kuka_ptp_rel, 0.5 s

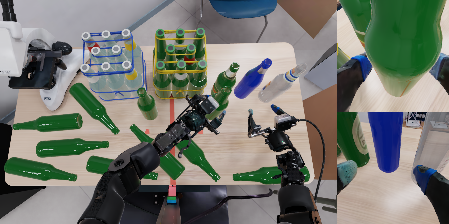R joints 7 40 -15 40 27 29 32, 349 -320 121, 94 23 -27, 23 -97 -1, 77. L joints -40 9 73 33 -38 -4 -5, 370 -165 117, 55 -73 -41, -79 -61 1, 65. Camera 155 -4 873, 25 2 -97, -1 -100 -2

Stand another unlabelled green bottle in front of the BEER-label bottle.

R: GRIP(77.4)
L: PTP_REL {A1 -0.25, A2 -0.03, A3 0.13, A4 -0.32, A5 -0.26, A6 -0.25, A7 -0.14}
L: GRIP(24.6)
